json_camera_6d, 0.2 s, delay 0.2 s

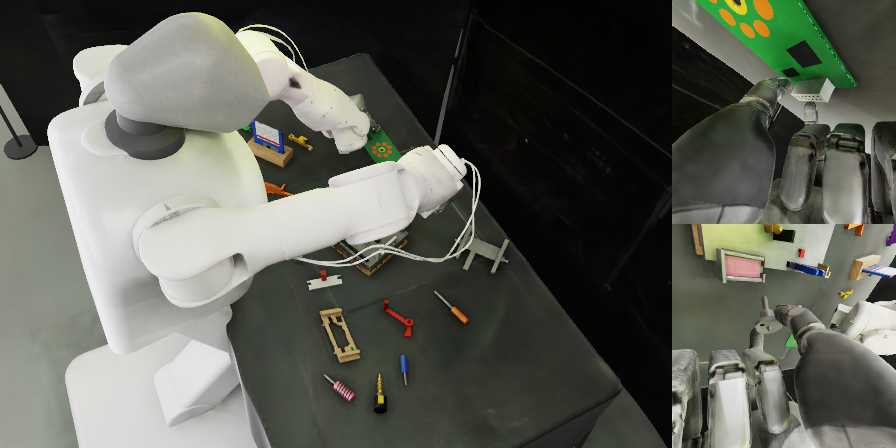R 176 -62 1465, -50 43 75, -84 -2 -55, 26, tips -48 -79 197, -46 -113 198, -27 -77 97, -8 -79 92, 11 -86 81. L 95 -277 1724, 42 31 85, -48 -72 50, 27, tips -47 76 195, -48 111 195, -27 78 98, -5 79 94, 13 85 84. Camera 1223, 1 -61 -80
{"right": {"position": [0.176, -0.062, 1.465], "rotation": [0.221, 0.904, -0.365, -0.838, -0.016, -0.545], "gripper": 0.026, "thumb": [-0.048, -0.079, 0.197], "index": [-0.046, -0.113, 0.198], "middle": [-0.027, -0.077, 0.097], "ring": [-0.008, -0.079, 0.092], "little": [0.011, -0.086, 0.081]}, "left": {"position": [0.095, -0.277, 1.724], "rotation": [-0.769, 0.622, 0.150, -0.485, -0.720, 0.497], "gripper": 0.027, "thumb": [-0.047, 0.076, 0.195], "index": [-0.048, 0.111, 0.195], "middle": [-0.027, 0.078, 0.098], "ring": [-0.005, 0.079, 0.094], "little": [0.013, 0.085, 0.084]}}

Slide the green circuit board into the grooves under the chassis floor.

{"right": {"position": [0.176, -0.062, 1.465], "rotation": [0.221, 0.904, -0.366, -0.838, -0.016, -0.546], "gripper": 0.000, "thumb": [-0.049, -0.079, 0.197], "index": [-0.046, -0.113, 0.198], "middle": [-0.027, -0.077, 0.097], "ring": [-0.008, -0.079, 0.092], "little": [0.011, -0.086, 0.081]}, "left": {"position": [0.097, -0.274, 1.729], "rotation": [-0.773, 0.618, 0.146, -0.485, -0.723, 0.493], "gripper": 0.013, "thumb": [-0.044, 0.081, 0.193], "index": [-0.046, 0.105, 0.192], "middle": [-0.027, 0.078, 0.098], "ring": [-0.005, 0.079, 0.094], "little": [0.013, 0.085, 0.084]}}
